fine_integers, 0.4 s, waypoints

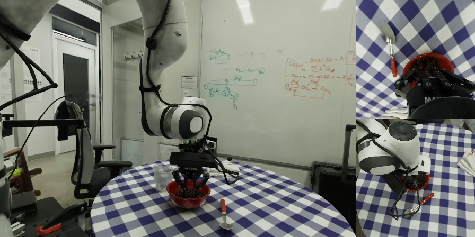R 524 -14 44, -1 1 -100, -52 85 1, 23. Camera 19 -385 374, 76 65 -9, 65 -76 2
52377,-1358,4360,8459,-30216,-224,2265

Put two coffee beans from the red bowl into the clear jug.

52964,-1701,3425,8518,-30180,-37,2198
